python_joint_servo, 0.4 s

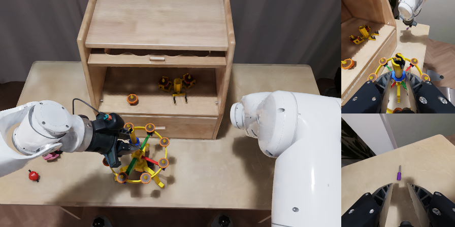R joints 13 -81 -91 -71 -104 -38 -21, 478 -436 57, 10 -67 -74, -95 15 -27, 35. L joints -8 -28 21 -117 -74 33 -17, 394 52 216, 22 -62 -76, -94 -35 1, 27. Camera 94 -45 861, 52 -1 -85, -1 -100 0
right.servo_j([0.230, -1.409, -1.589, -1.246, -1.818, -0.670, -0.365])
right.gripper.move(0.035)
left.servo_j([-0.147, -0.493, 0.368, -2.048, -1.294, 0.575, -0.304])
left.gripper.move(0.027)

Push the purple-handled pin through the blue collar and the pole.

left.servo_j([-0.126, -0.501, 0.380, -2.039, -1.278, 0.552, -0.294])
left.gripper.move(0.000)
